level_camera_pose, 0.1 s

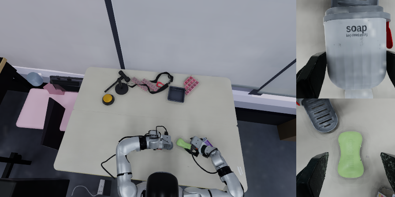R 246 1041 182, -59 71 39, 56 1 83, 67. L 49 1060 194, 9 100 -2, -7 -2 -100, 67. Camera 1116, 0 91 42, 100 0 0
R561760295441571539556501583067 L512765299509600498493498400067

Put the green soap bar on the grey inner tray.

R561760295441571539556501583066 L505766299515599497492499400026
